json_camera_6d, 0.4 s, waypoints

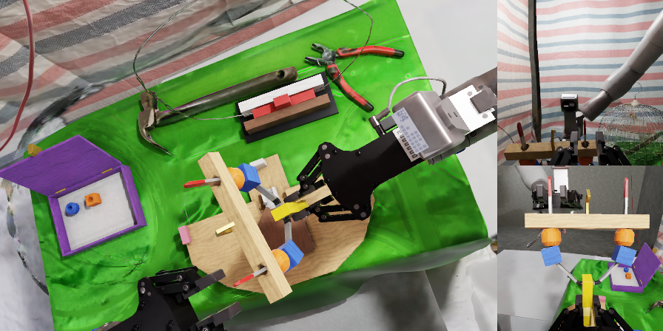R 54 45 454, -83 50 26, -45 -86 23, 11. L -26 109 340, 73 -52 -45, 46 86 -23, 22. Camera 713, -22 -15 -96
{"right": {"position": [0.054, 0.045, 0.454], "rotation": [-0.338, -0.077, -0.938, -0.445, -0.865, 0.232], "gripper": 0.011}, "left": {"position": [-0.026, 0.109, 0.340], "rotation": [-0.501, 0.043, -0.864, 0.465, 0.856, -0.227], "gripper": 0.022}}

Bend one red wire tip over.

{"right": {"position": [0.054, 0.045, 0.454], "rotation": [-0.338, -0.078, -0.938, -0.446, -0.864, 0.233], "gripper": 0.000}, "left": {"position": [-0.006, 0.092, 0.327], "rotation": [-0.508, 0.045, -0.860, 0.465, 0.855, -0.230], "gripper": 0.013}}
